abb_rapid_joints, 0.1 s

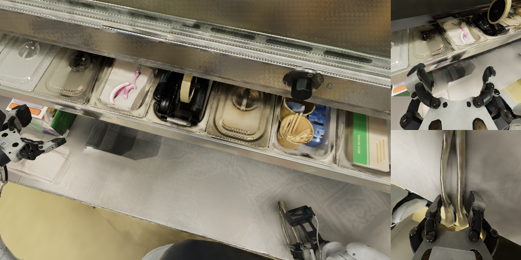R joints -104 43 81 -137 23 9 24, 271 -274 13, 18 19 -97, 53 -85 -7, 60. L joints 91 -55 -153 -121 1 -29 -82, 356 452 301, 89 -36 -29, -37 -93 1, 120. Camera 182 27 864, 41 11 -91, 26 -97 0
T_ROB_R: MoveAbsJ [-104.0,42.6,81.2,-136.9,23.0,9.5,23.6], vmax, fine, tool0;
T_ROB_R: g_MoveTo 60.2;
T_ROB_L: MoveAbsJ [90.8,-55.4,-152.8,-120.8,1.0,-29.3,-81.6], vmax, fine, tool0;
T_ROB_L: g_MoveTo 120.2;

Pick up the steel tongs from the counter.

T_ROB_R: MoveAbsJ [-102.8,42.8,80.9,-137.2,23.3,9.0,24.1], vmax, fine, tool0;
T_ROB_R: g_MoveTo 20.0;
